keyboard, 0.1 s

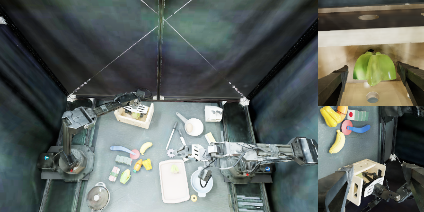R 103 834 171, -81 59 1, -59 -81 1, 58. L -129 1094 469, -2 100 -1, 96 1 -28, 57. Camera 1130, 2 90 44, 100 -2 0

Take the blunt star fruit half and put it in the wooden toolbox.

L> a1 r12 s1
